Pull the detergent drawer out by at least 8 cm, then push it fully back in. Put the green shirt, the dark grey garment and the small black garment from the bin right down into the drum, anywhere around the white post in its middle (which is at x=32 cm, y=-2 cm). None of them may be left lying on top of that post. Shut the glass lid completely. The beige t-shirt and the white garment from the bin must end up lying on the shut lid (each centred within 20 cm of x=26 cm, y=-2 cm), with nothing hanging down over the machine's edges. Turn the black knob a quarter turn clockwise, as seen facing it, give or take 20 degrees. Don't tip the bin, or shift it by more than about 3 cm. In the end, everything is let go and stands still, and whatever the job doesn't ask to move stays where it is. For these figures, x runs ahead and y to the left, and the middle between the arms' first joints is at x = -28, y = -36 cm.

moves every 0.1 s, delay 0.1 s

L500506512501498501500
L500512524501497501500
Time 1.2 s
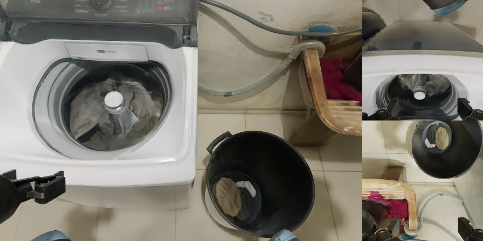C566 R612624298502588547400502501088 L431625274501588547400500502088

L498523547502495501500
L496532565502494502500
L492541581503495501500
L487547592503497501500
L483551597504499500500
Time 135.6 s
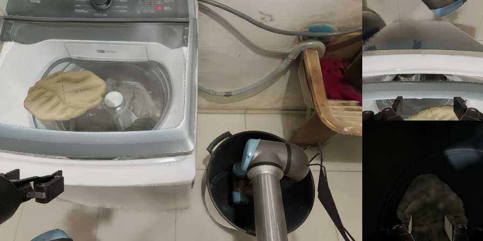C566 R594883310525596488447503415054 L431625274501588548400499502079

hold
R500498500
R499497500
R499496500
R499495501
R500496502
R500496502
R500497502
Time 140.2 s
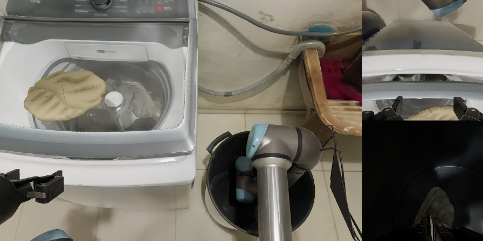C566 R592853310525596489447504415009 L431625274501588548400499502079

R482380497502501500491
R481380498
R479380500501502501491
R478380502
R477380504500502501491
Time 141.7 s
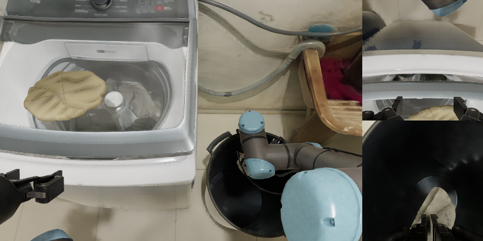C566 R572745316523597491442506419009 L431625274501588548400499502079

R472380510504502501491
R472381510504503501491
R471381509504503501491
R470381509504503501491
R470381509504503501491
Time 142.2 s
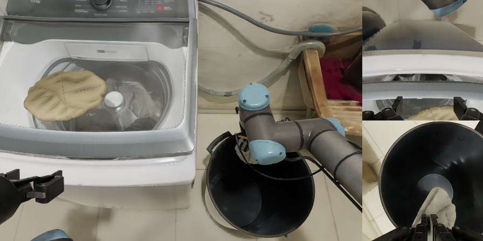C566 R563709320522597494440509421009 L431625274501588548400499502079

R468381508505502502491
R467381508505502502491
R465382507505502502491
R464382507505502502491
R460384507505502502491
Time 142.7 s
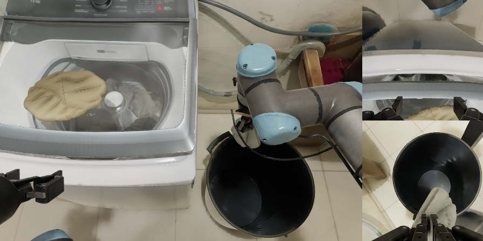C566 R554674323520598498438512423009 L431625274501588548400499502079

R457385508505501503491
R450389508506500503491
R443393509506499504491
R431404511505498504491
R421413513504497505491
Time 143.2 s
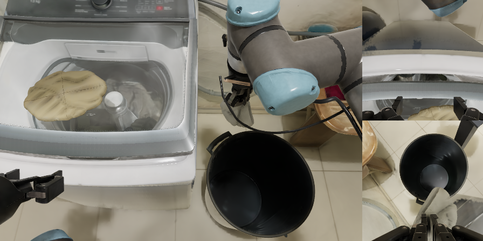C566 R540640326517598504437514424009 L431625274501588548400499502079

R408433516503496505491
R397450518502495505491
R390475520501495505491
R385495521501495504491
R390511517500496503491
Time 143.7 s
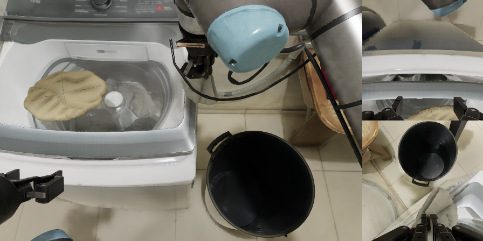C566 R512620331512599508439514422009 L431625274501588548400499502079

R396522512500498502491
R409528507
R420532504
R438531502
R452529501
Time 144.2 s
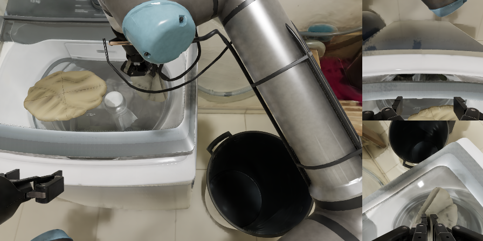C566 R482625335510599509441513420009 L431625274501588548400499502079

R466526500
R475523501
R482522501500500500518
R487521501500500500518
R491517500499500500518
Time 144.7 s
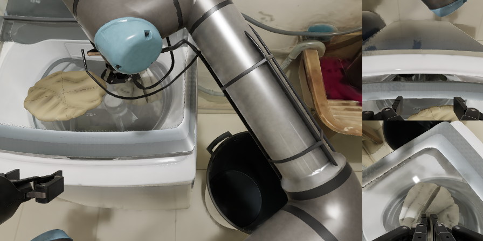C566 R472632335509599509441513420009 L431625274501588548400499502079

R494512500499500499518
R497508500499500499509
R498505500
R499503501
R499502501
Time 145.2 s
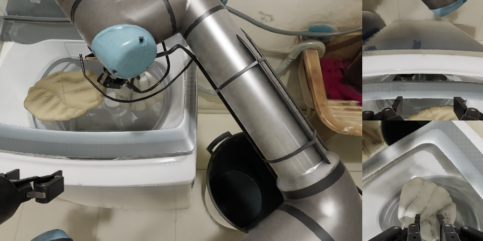C566 R470635335510599508441512420027 L431625274501588548400499502079

R500502501
hold
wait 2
R500493499
R501486498
R502472495
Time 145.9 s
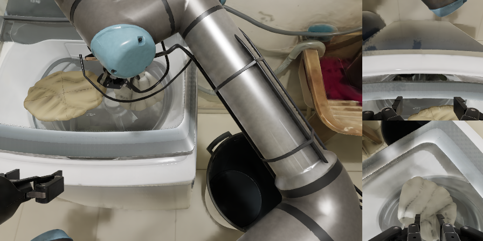C566 R470636335510599508441512420027 L431625274501588548400499502079

R503461493
R518450486499502501500
R532442480498504501500
R557447475497508501500
R577452473496512502500
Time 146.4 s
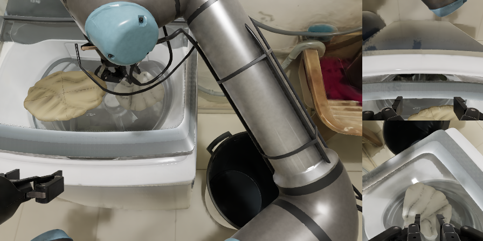C566 R474624332510599507440512421027 L431625274501588548400499502079

R592462470496515503540
R601473469495517503540
R606480467496518504540
R608485467497519504540
R609489465498520505540
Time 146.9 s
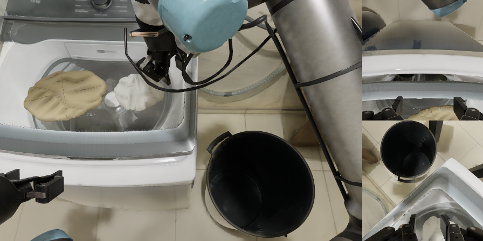C566 R500613324508600501428507430048 L431625274501588548400499502079

R609492465499521505531
R606494465501521506520
R602496465502522506520
R589497469502519505509
R576498472502517504500
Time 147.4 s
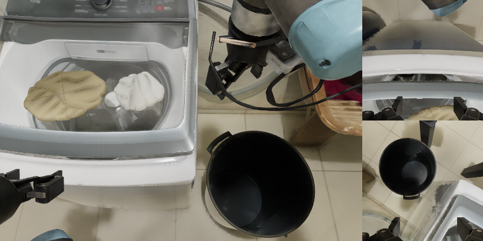C566 R533611314503600499415502447087 L431625274501588548400499502079

R552499480502512503500
R533499487501508502500
R518500492501504501500
R509500496
R504499498
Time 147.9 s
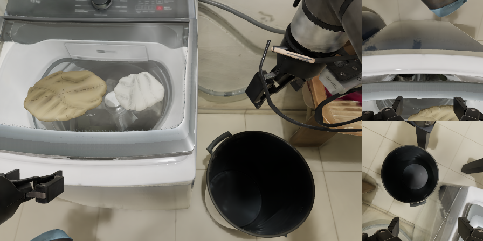C566 R548611309500600500409500458087 L431625274501588548400499502079

R502499499
hold
hold
hold
hold
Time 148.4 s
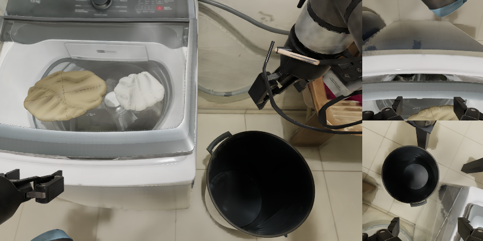C566 R549610308500600501409500459087 L431625274501588548400499502079

hold
hold
hold
hold
hold
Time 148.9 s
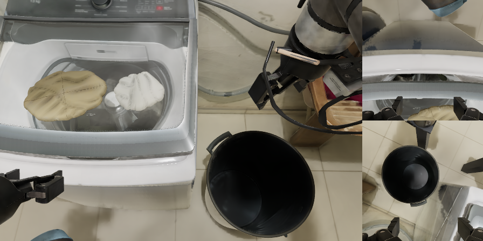C566 R549610308500600501409500459087 L431625274501588548400499502079

hold
hold
hold
hold
hold
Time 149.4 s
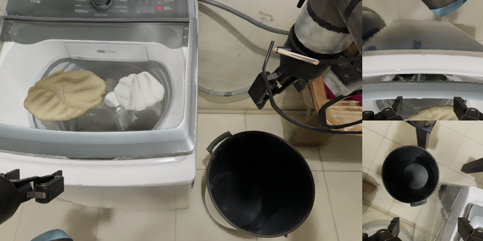C566 R549610308500600501409500458087 L431625274501588548400499502079

done
